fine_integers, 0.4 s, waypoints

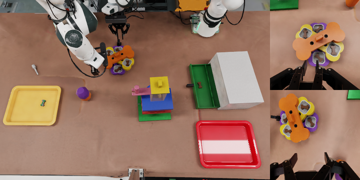R 395 -231 172, -19 1 -98, 96 19 -18, 79. L 160 -104 140, 39 1 -92, 1 -100 -1, 28. Camera 874 25 1039, -35 -3 -93, -1 100 -2
39471,-23121,17240,-19002,-23022,1639,7906,16040,-10366,13991,-30706,-194,-6208,2828

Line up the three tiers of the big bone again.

28485,-14934,15065,-16634,-26410,270,7954,5748,-12534,11907,-28772,-33,-12474,4978
